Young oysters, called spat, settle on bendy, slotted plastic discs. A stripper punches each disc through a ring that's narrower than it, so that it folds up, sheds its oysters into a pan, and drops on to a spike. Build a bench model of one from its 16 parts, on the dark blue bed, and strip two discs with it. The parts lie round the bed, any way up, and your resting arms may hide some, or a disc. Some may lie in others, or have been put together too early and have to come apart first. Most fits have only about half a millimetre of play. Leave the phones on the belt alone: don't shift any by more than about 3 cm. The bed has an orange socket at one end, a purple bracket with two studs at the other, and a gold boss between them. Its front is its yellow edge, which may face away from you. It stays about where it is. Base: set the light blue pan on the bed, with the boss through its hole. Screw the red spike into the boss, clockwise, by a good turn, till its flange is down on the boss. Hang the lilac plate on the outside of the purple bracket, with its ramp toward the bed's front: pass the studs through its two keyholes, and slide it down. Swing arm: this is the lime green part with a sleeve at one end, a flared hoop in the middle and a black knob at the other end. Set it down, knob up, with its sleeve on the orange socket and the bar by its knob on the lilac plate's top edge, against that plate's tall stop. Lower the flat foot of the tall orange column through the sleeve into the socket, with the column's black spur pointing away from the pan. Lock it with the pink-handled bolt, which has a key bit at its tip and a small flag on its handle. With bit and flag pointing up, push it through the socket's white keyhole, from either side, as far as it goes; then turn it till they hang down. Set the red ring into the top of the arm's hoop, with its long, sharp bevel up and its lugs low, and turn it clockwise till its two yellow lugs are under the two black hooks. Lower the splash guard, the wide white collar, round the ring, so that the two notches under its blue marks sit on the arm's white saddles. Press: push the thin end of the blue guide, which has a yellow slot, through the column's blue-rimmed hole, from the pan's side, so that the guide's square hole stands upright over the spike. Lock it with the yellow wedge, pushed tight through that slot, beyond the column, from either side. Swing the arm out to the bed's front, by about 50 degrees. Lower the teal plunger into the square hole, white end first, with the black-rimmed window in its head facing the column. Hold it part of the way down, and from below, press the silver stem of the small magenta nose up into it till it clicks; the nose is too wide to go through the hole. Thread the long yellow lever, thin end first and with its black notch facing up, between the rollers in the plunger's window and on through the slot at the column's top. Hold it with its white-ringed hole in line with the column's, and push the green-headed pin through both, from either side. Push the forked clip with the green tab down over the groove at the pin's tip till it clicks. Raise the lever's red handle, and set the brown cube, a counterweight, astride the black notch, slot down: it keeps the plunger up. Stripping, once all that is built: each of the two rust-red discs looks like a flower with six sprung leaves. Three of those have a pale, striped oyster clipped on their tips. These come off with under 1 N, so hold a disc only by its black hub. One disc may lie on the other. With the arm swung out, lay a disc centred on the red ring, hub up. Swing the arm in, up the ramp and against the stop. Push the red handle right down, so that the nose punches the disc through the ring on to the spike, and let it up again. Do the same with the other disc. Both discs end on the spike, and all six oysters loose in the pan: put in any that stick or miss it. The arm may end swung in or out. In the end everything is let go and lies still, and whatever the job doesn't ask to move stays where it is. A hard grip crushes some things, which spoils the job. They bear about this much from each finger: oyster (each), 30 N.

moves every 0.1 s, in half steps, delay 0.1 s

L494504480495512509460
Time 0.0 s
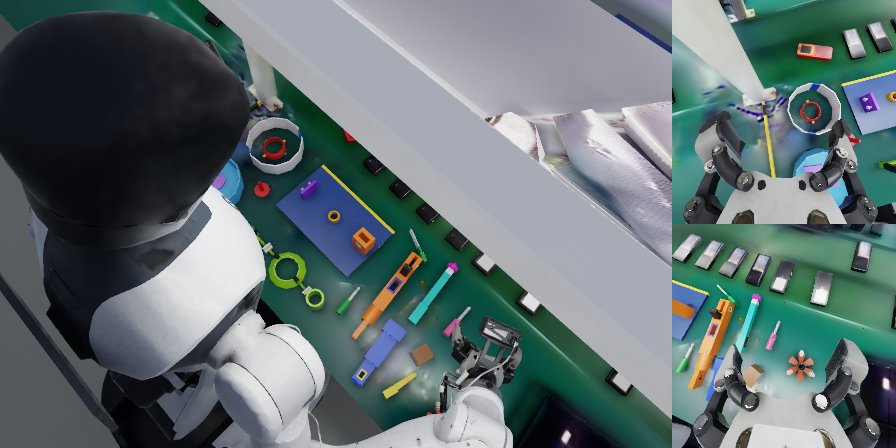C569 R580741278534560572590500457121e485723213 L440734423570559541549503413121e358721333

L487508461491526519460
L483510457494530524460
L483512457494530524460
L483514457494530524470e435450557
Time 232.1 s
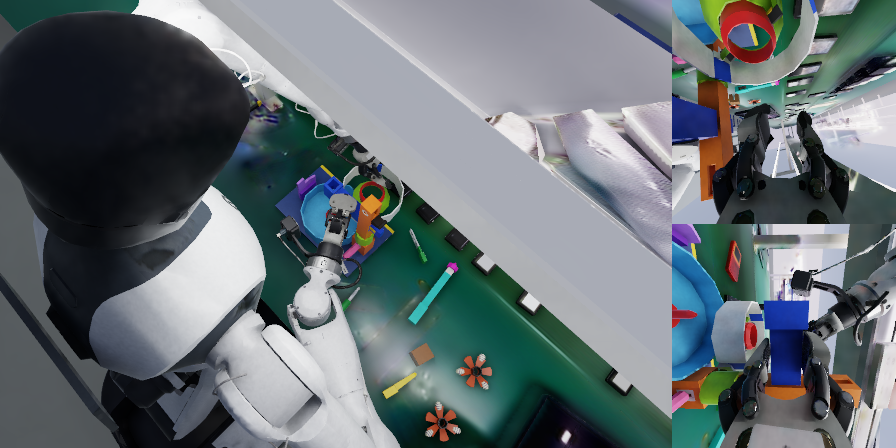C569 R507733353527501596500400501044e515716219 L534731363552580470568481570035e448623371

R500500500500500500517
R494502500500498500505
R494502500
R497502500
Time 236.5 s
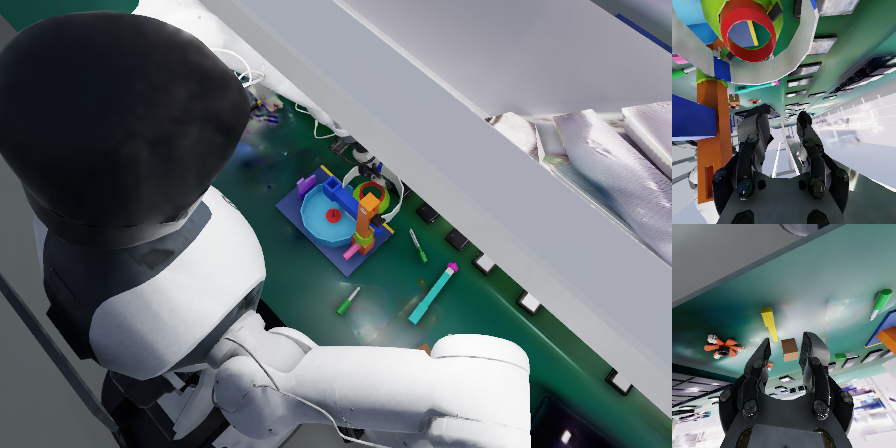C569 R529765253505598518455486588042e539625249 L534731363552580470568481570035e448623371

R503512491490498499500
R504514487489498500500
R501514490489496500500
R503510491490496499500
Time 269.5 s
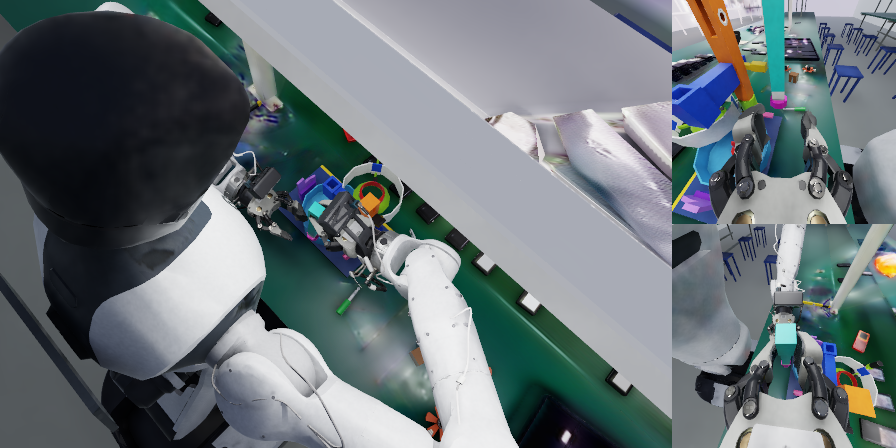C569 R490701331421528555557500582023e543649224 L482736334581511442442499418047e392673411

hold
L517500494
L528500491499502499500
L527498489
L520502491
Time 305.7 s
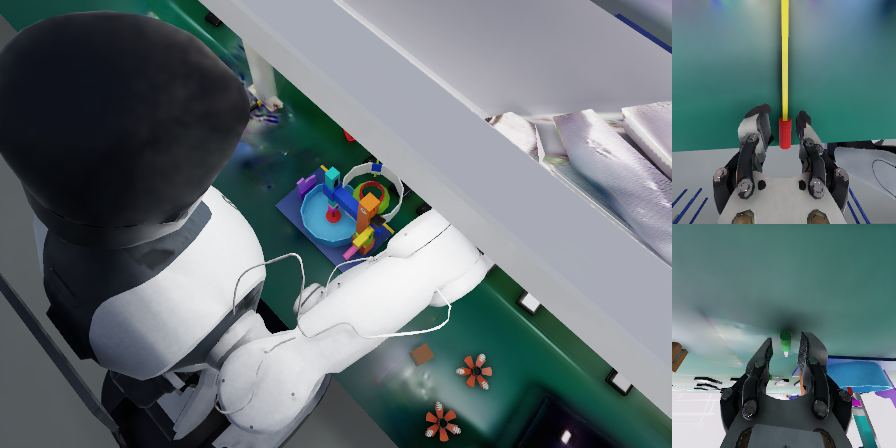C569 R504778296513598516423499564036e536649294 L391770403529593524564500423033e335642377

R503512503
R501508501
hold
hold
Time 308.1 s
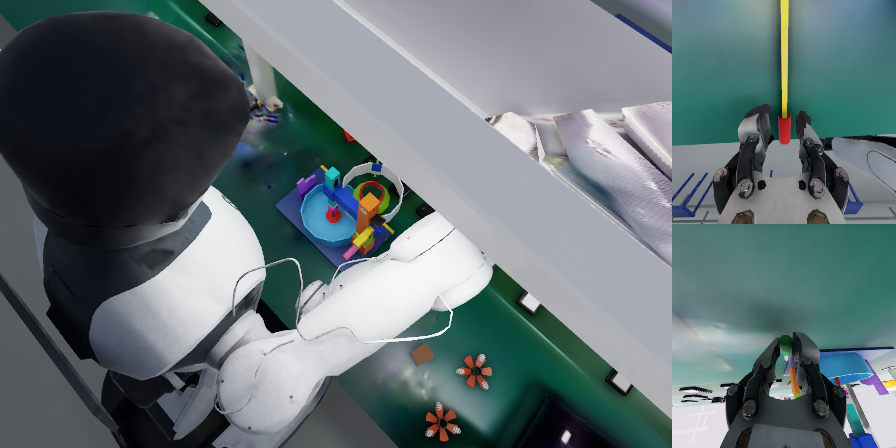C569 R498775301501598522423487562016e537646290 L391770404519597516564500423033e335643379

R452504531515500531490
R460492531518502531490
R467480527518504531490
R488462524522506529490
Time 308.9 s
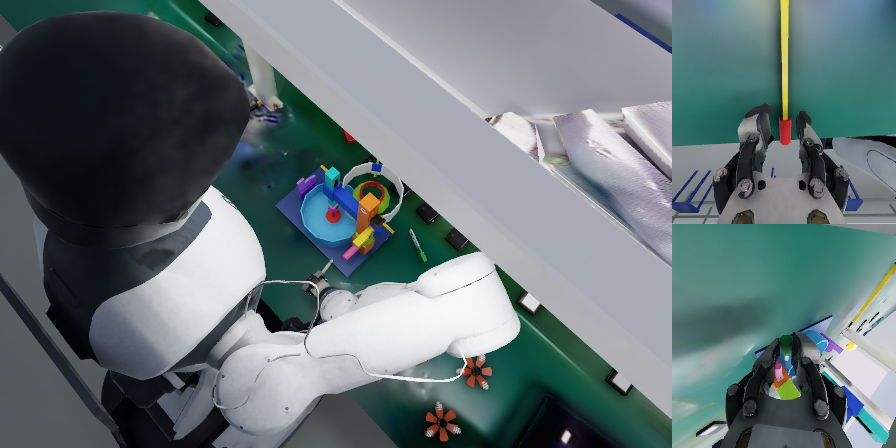C569 R489762312463578551442438554016e544641273 L391769404519597516563500423033e335644379

R520456513516504515490e508480436
R519440515522504523490e506478423
R523458513515506514490
R519462509513504515490
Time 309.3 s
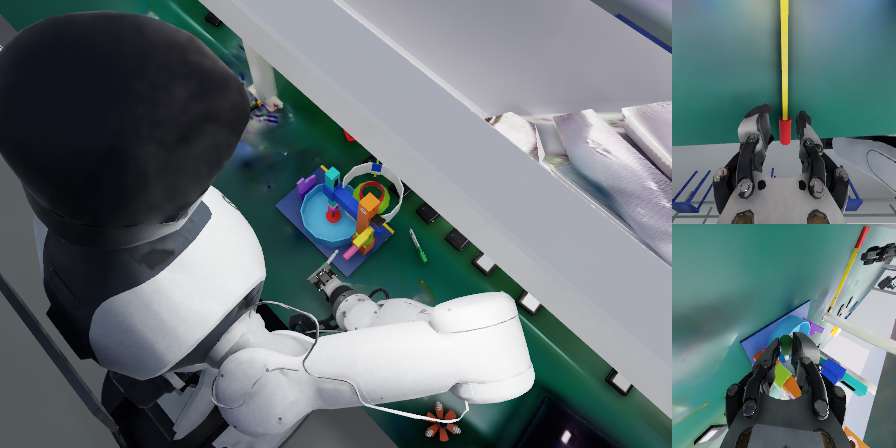C569 R492753314456567560452426547016e545637261 L391769404519597516563500423033e335644379

R513444512521502525490
R523438513525506526490
R523438513525508526490
R522438512526508525490e501520416
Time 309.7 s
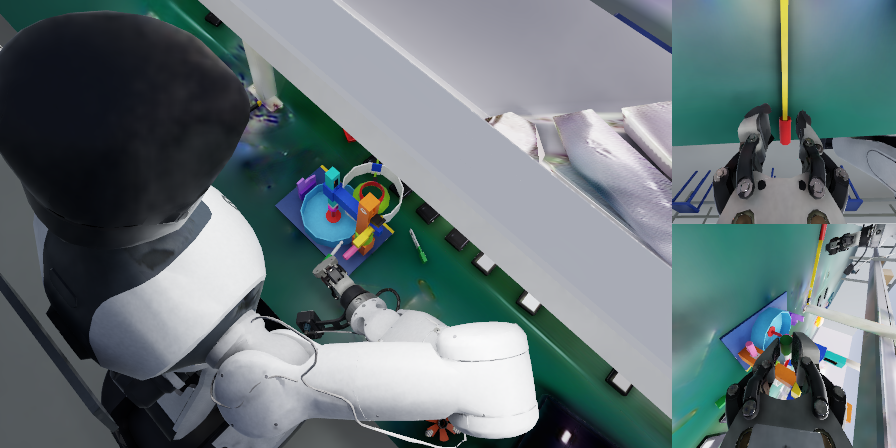C569 R494740317446546570470411535016e545637250 L391769404519597516563500423033e335644379

R522438512526510525490e501530405
R523436516529512525490
R522440515529512522490
R514468508516508512490e492534435
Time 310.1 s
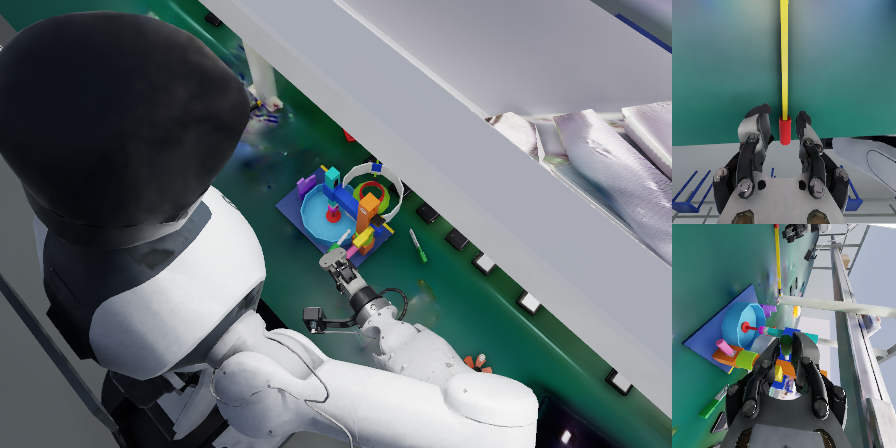C569 R497727319445521581488402517016e545642236 L391769404519597516563500423033e335644379

R507474507512508511490e488542425
R510456515519512515490
R509458514519510515490
R504478507510504507490e486536451
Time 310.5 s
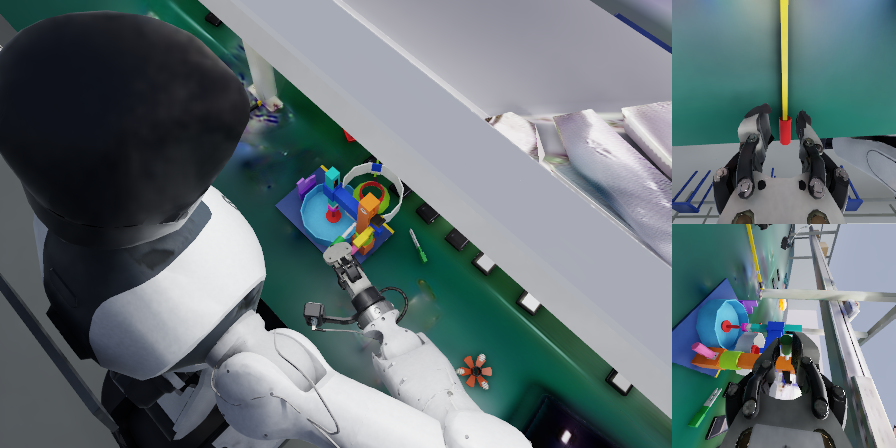C569 R498720321448507585498400507016e543649225 L391769404519597516563500423033e335644379

R503484506509504505490e480542443
R507474510512508508490
R504480507509506508490
R500484506507502507490e479538458
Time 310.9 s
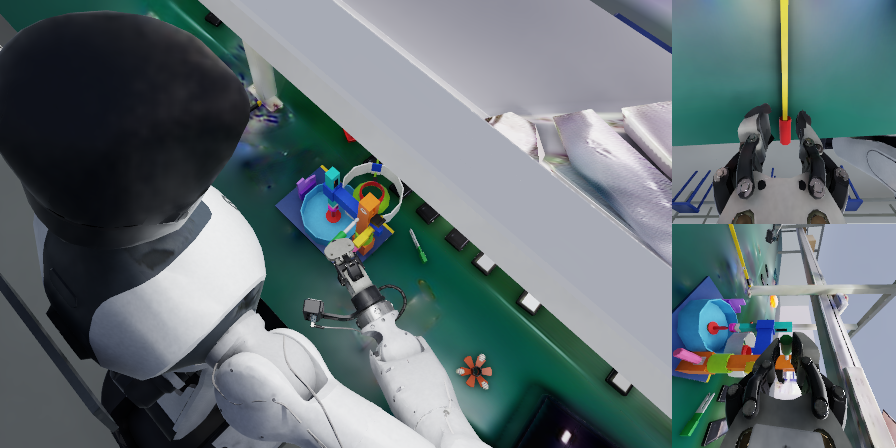C569 R499717322451500587502400502016e540656217 L391769404519597516563500423033e335644379

R500486506506502505490e471546449
R507484507507506504490
R506484505507504504490
R502486504507504504490e476536467
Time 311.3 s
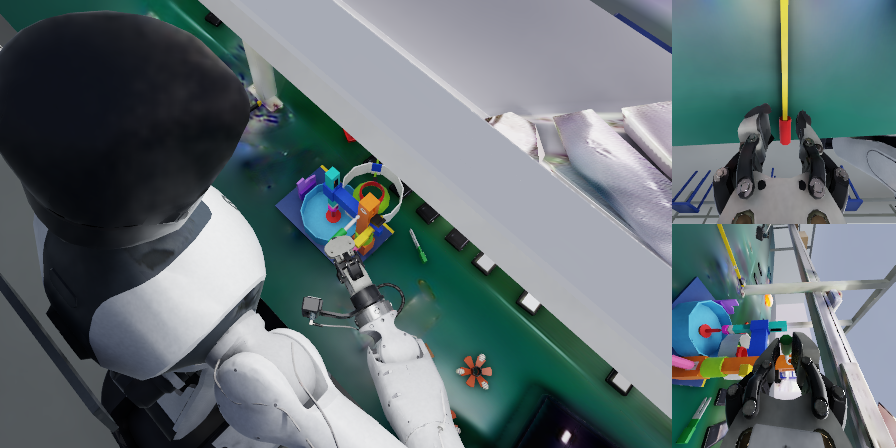C569 R499714323452495588506400498016e536662211 L391769404519597516563500423033e335644379

R500490503504502504490e470542461
R503492503
R503494503
hold
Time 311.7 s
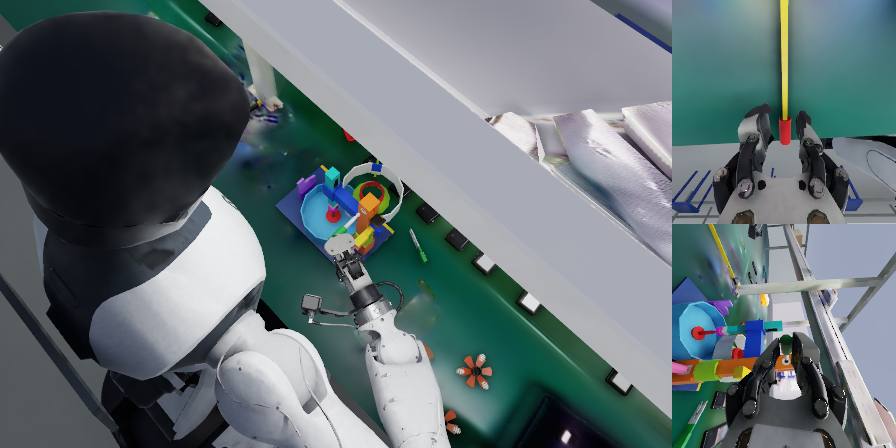C569 R499713323453493588507400496016e533666207 L391769404519597516563500423033e335644380

hold
hold
L501514501
L504528501
L504532498
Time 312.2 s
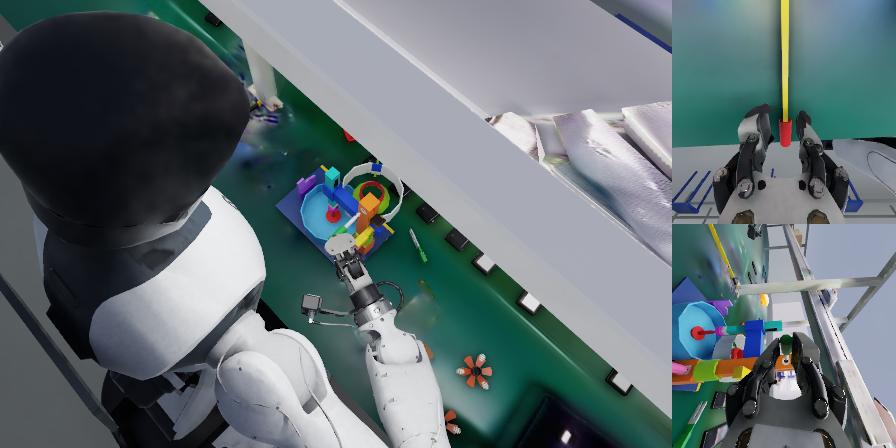C569 R499713323453493588507400496016e533666207 L392772404519597516564500423033e336645381

L501528499
L500518500
L500516500
L500516500
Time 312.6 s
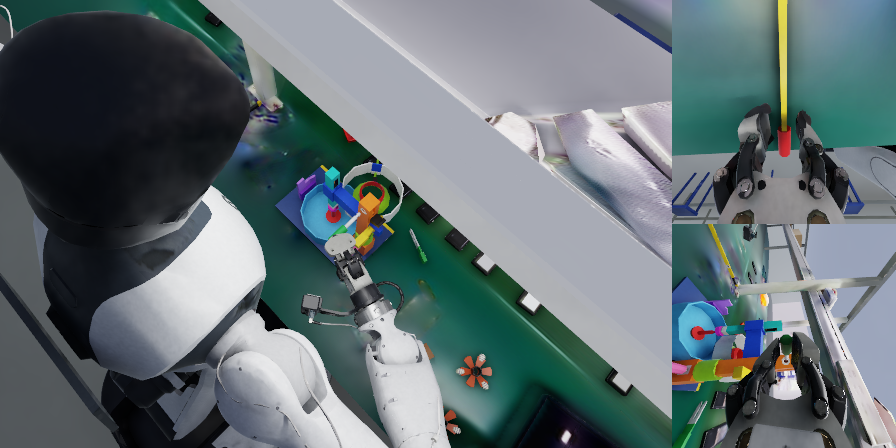C569 R499713323453493588508400496016e533666207 L393776405519597516563500423033e338648384

L500514500
L499508499
L500510500
L500512500
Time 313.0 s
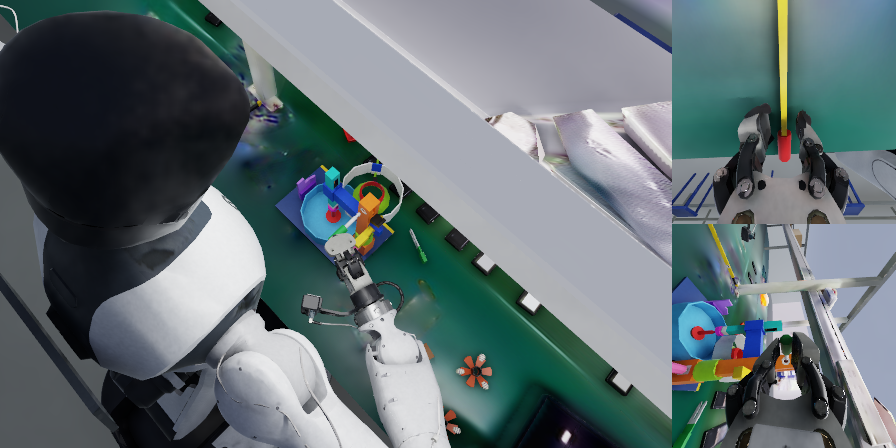C569 R499713323453493588508400496016e533666207 L393778405519597516563500423033e338650385

L500514500
L499512499
L499508499
L499504499
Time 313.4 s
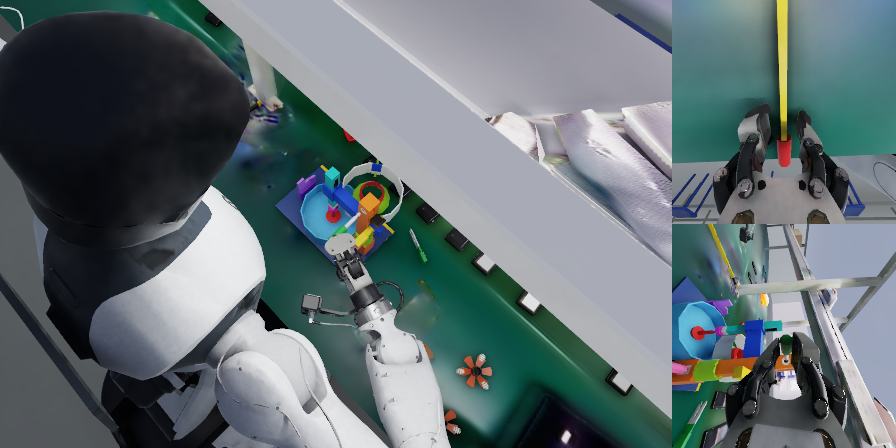C569 R499713323453493588508400496016e533666207 L394779405519597516563500423033e339651387

hold
hold
hold
L499502499500500500468
L499500499500500500468
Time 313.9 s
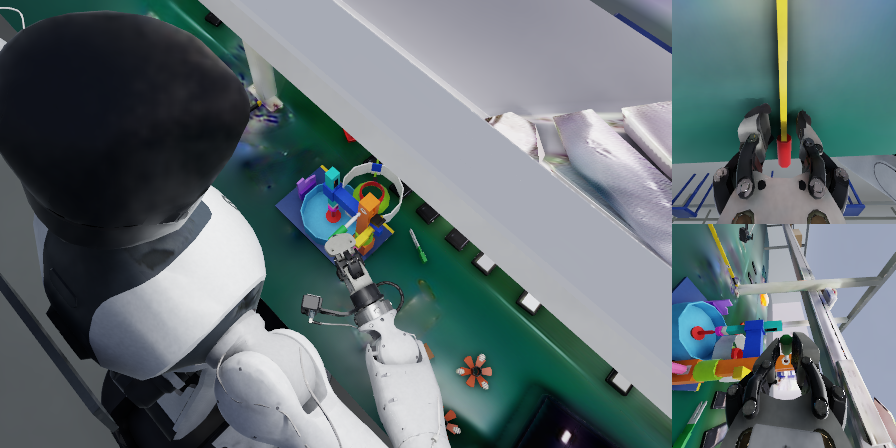C569 R499713323453493588508400496016e533666207 L393780405519597516563500423020e339651387

L499500499500500500481
L500500500500500500493
L500500500500500500493
L500500500500500500493
L499486499
L497470497
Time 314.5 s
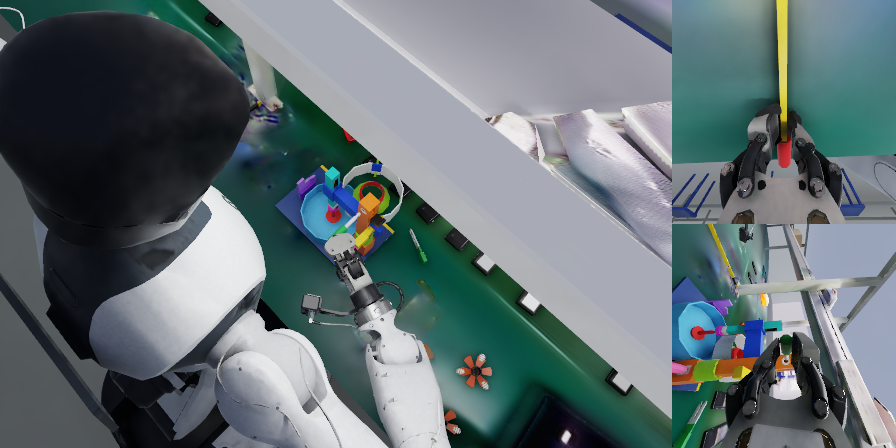C569 R499713323453493588508400496016e533666207 L393779405518597516564500423008e338650385

L494450495
L491438492
L496460496
L503486500
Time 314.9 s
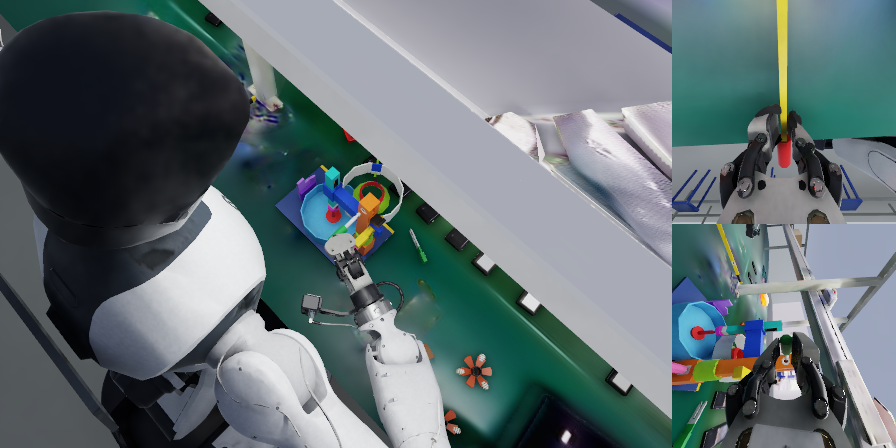C569 R499713323453493588508400496016e533666207 L391770403518597516564500423008e336644380

L506498500
L504498501
L504498501
L504498501
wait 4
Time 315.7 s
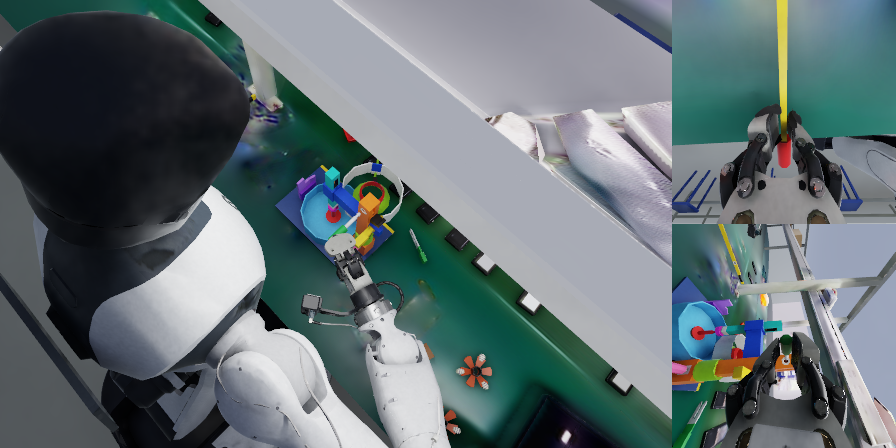C569 R499713323453493588508400496016e533666207 L391769403519597516564500423008e335641377

L490478485500516497493
L479454470501530496493
L482442469503532497493
L499440472503534497493
L522442479501536496493
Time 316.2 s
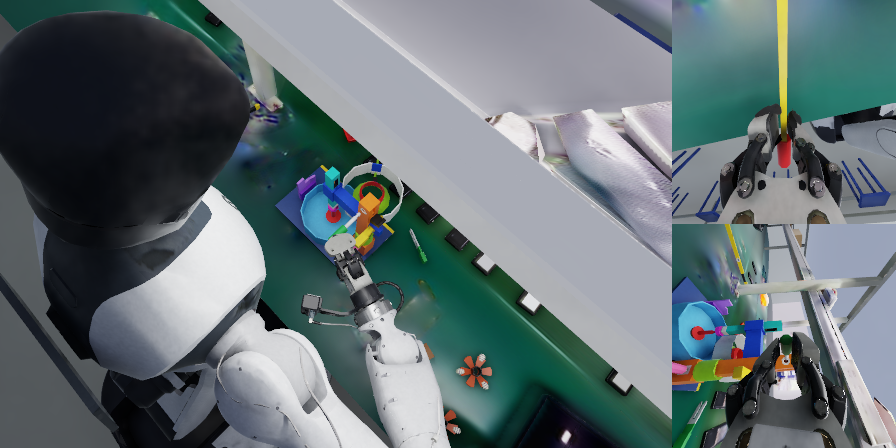C569 R499713323453493588508400496016e533666207 L390759397526596512542500409008e333634370

L536446487501536496493
L551452498503536494493
L557458504501534496493
L564464511503536494493
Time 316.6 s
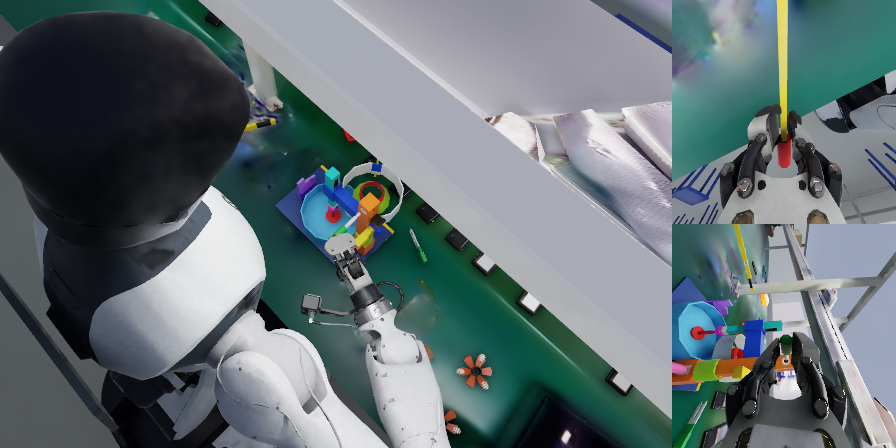C569 R499713323453493588508400496016e533666207 L399749395530595504517499402008e334630367

L570470513503538494493
L568474518501536496493
L569476520501536493493e503546541
L569480523501536493493e507550545
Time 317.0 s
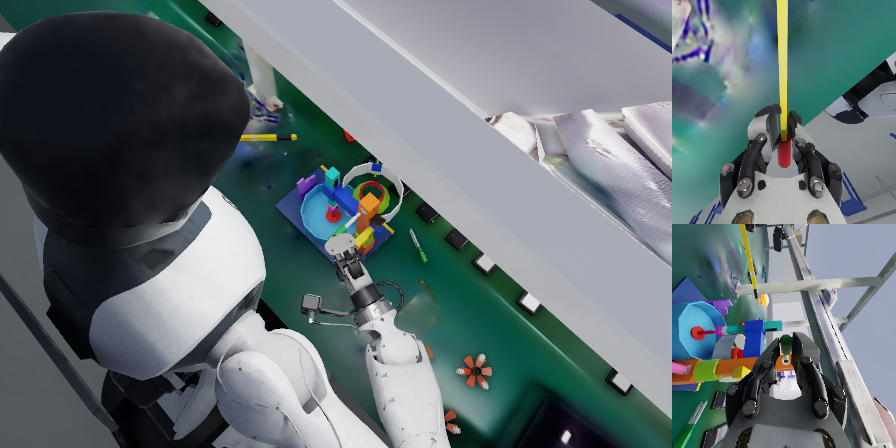C569 R499713323453493588508400496016e533666207 L412743397534594495490498401008e335636374

L572482526501536493493
L572484526498536493493
L570486527500536494493
L570488530500534494493
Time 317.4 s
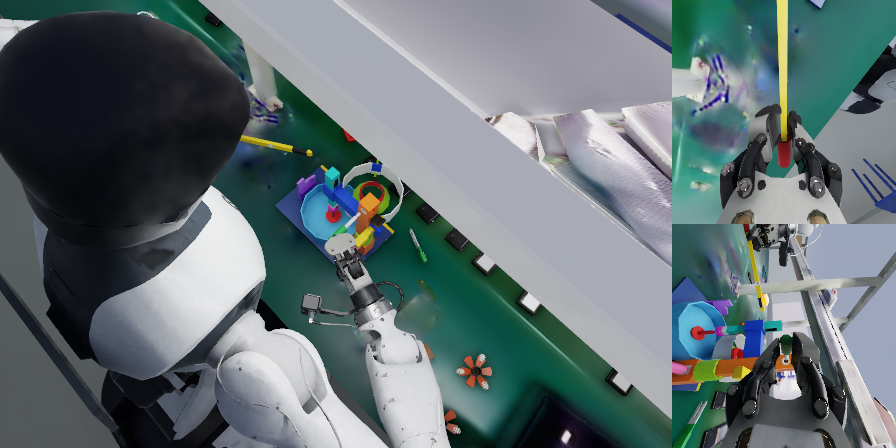C569 R499713323453493588508400496016e533666207 L426740402534593485463498407008e339647384

L570488530498534493493
L563492529497532494493
L555494526498526496493
L545496523498520496493
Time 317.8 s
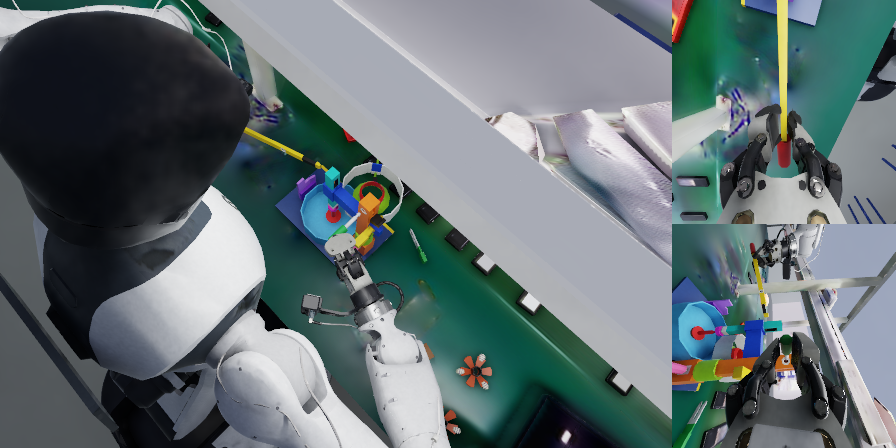C569 R499713323453493588508400496016e533666207 L438739407533591475442498418008e346657394

L526498513500512497493
L522500512499510499493
L520500511499510499493
L522498512500510497493
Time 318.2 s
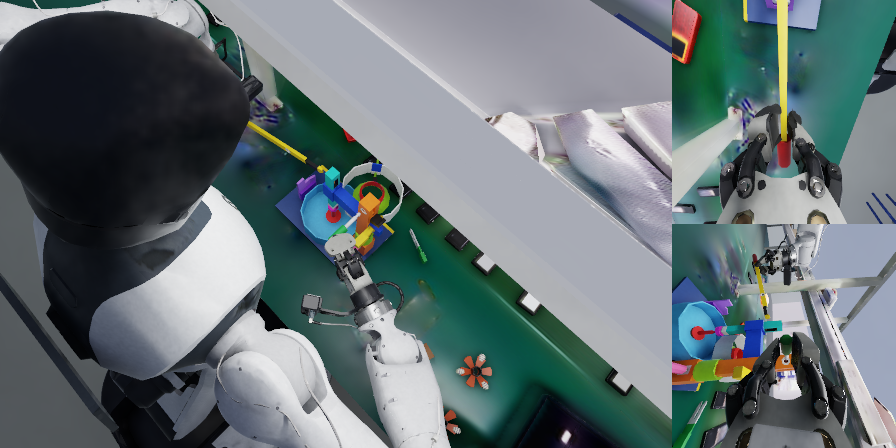C569 R499713323453493588508400496016e533666207 L443739409532591472435499424008e352660399

L516498509499510499493
L516496509497508500493
L513494512499508501493
L510494515500508500493e533450517
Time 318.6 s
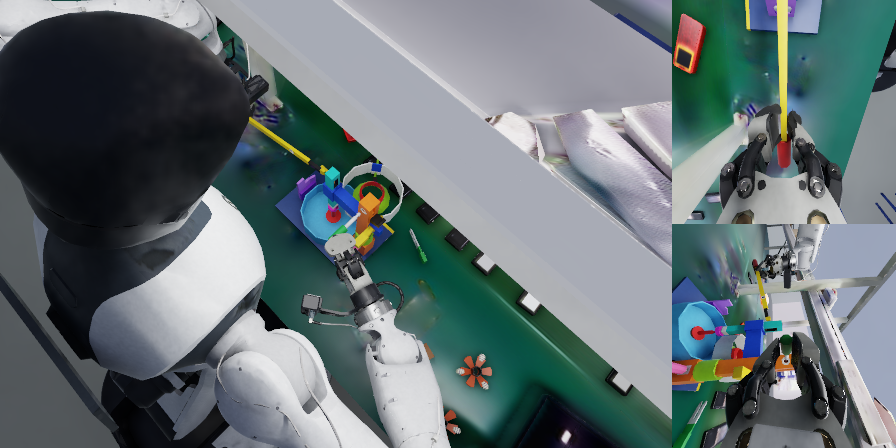C569 R499713323453493588508400496016e533666207 L446739409531590469431498427008e357657402

L508496515501508499493e527460512
L507496512
L506498505501502501493
L503500503
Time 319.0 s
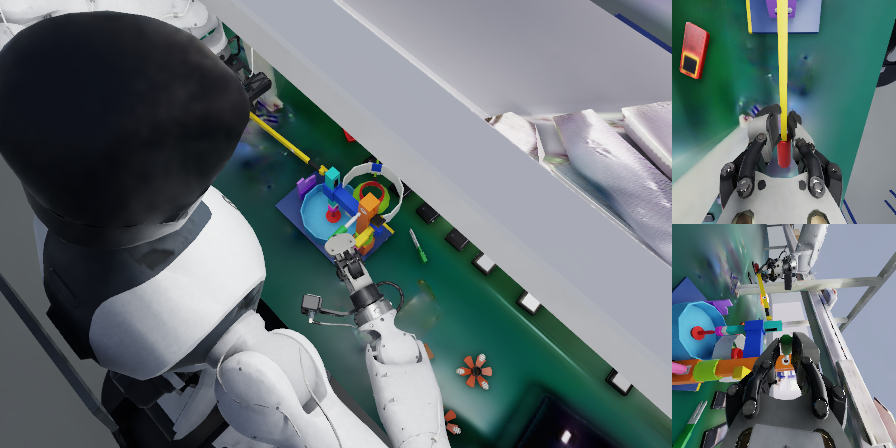C569 R499713323453493588508400496016e533666207 L448738411530590469429499430008e361651404

hold
hold
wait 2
L504500496
L508498494
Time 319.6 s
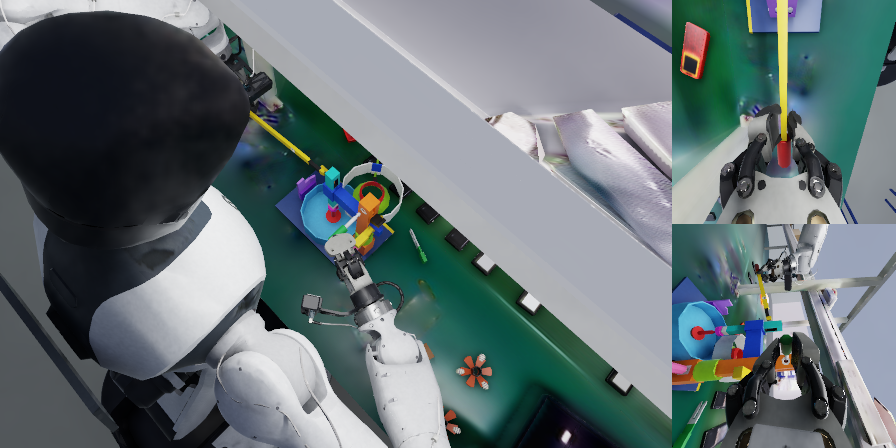C569 R499713323453493588508400496016e533666207 L448738411530590468428499430008e362651404

L511498491
L514498488
L514496485e516480504
L514496485e516476504
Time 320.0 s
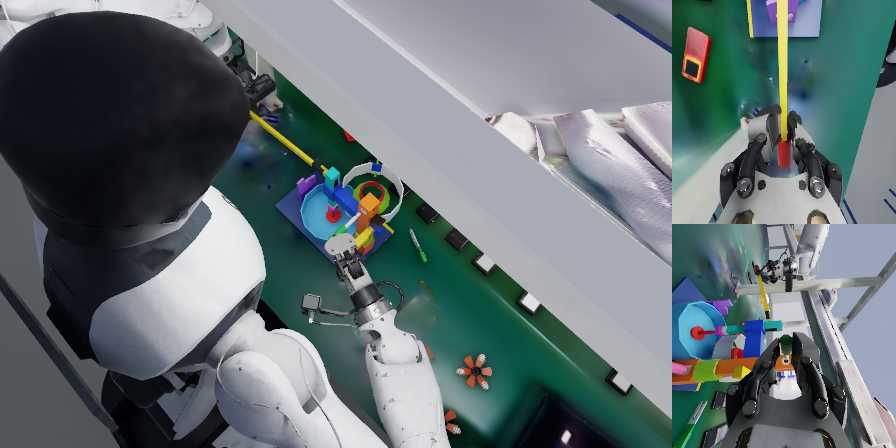C569 R499713323453493588508400496016e533666207 L450738409530590468429499430008e363649405

L507496493
L507498493
L507498493
L508498491
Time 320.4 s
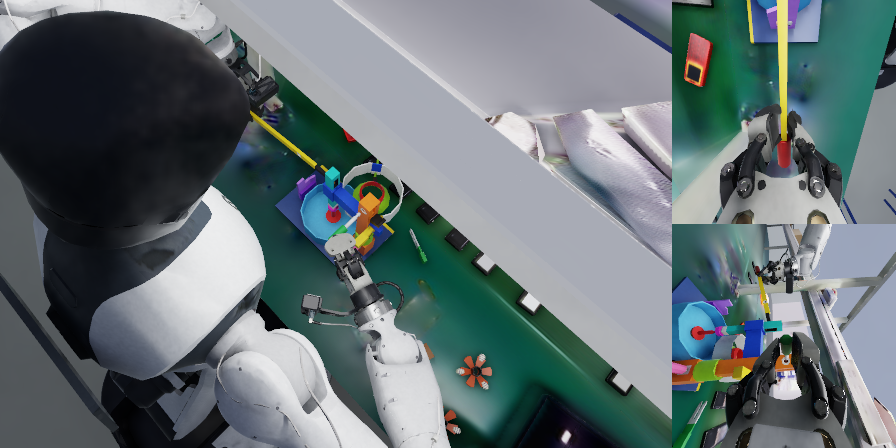C569 R499713323453493588508400496016e533666207 L452737407530590468428499430008e365647405

L510498493
L508498491e514482502
L508498491e514478502
L505498494
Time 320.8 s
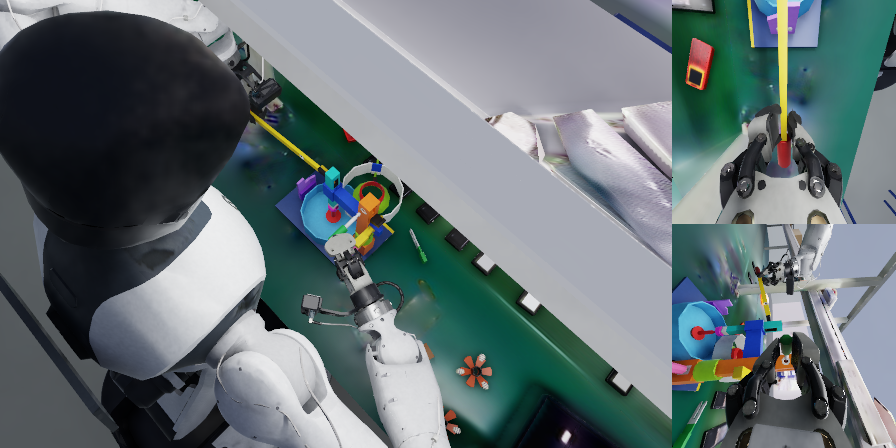C569 R499713323453493588508400496016e533666207 L453737406530590468428499430008e367645405

hold
hold
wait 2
L508498494
L515496487
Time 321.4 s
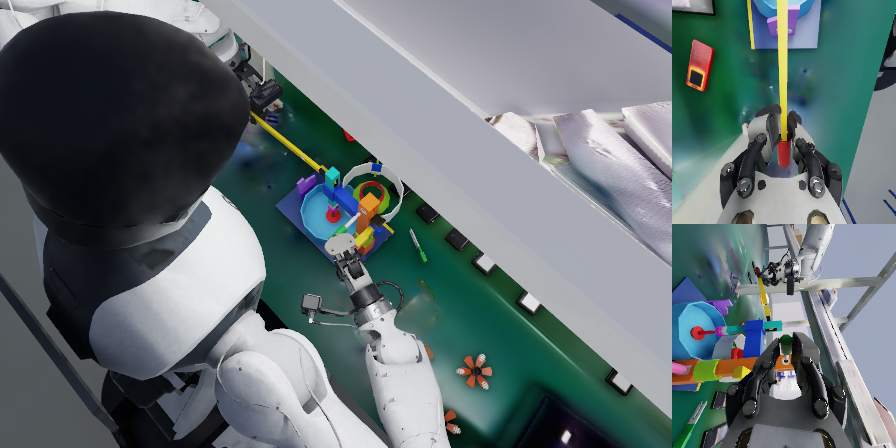C569 R499713323453493588508400496016e533666207 L454737405530590468429499430008e368643406

L516496482
L516496482
L518494484
L518494484e524476501
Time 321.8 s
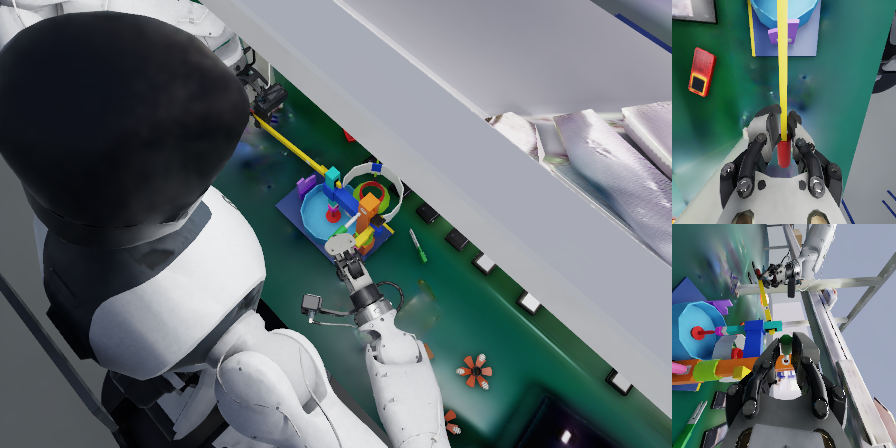C569 R499713323453493588508400496016e533666207 L458736402530590468429499430008e371641406

L516494485e524476501
L511496488
L510498490
L505500494
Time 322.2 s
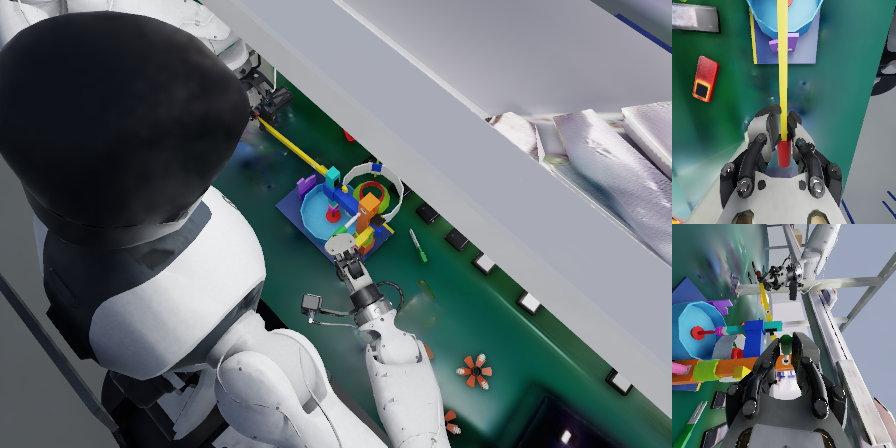C569 R499713323453493588508400496016e533666207 L460735399530590468429499430008e374639406

L505498494
L507498493
L508498491
L508498491e517484499
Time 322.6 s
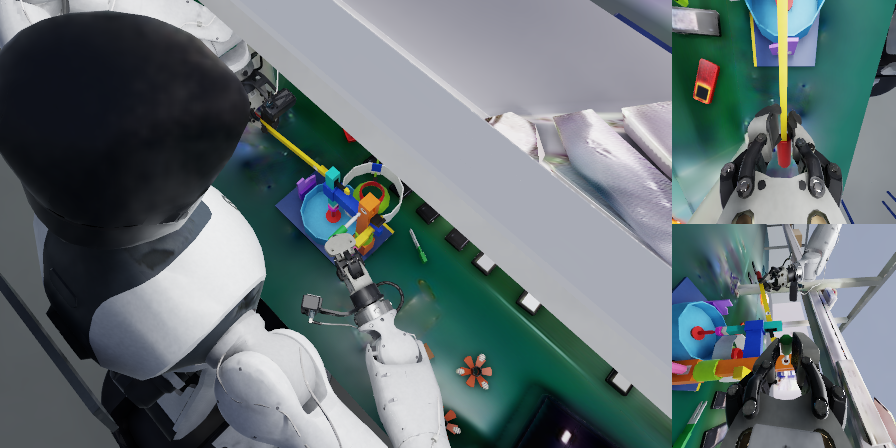C569 R499713323453493588508400496016e533666207 L462735398530590469429499430008e375637407

L507498493e517482499
hold
hold
hold
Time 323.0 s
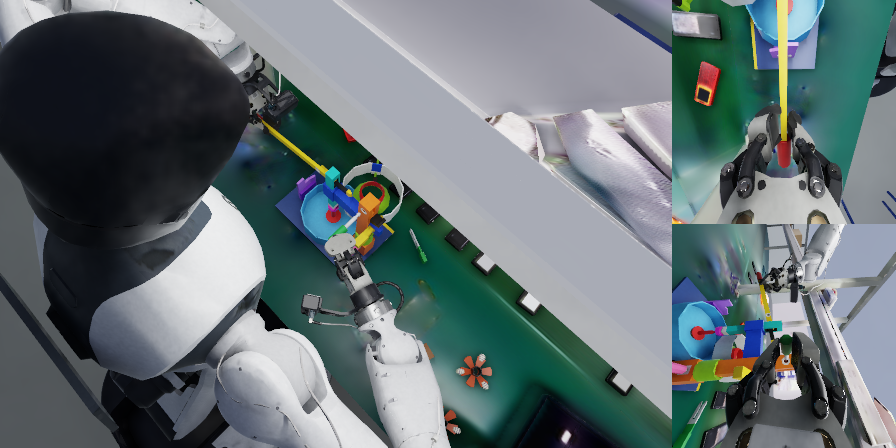C569 R499713323453493588508400496016e533666207 L462734397530590469428499430008e377635406

hold
L505494494
L514488488
L518484487
L518484487
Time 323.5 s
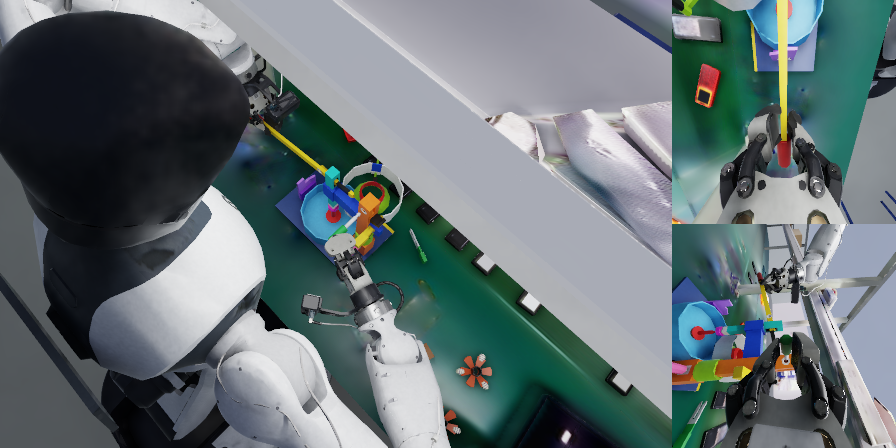C569 R499713323453493588508400496016e533666207 L464733395529590468429499430008e379634406

L516484485
L516482485499502499493
L512488493
L504496498e508490497
